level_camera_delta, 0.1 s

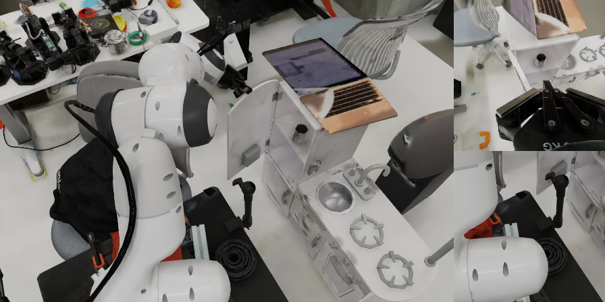R 71 960 881, 64 75 17, 26 0 -96, 0. Camera 1260, 0 83 55, 100 0 0

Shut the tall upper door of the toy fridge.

R475514548498495507501
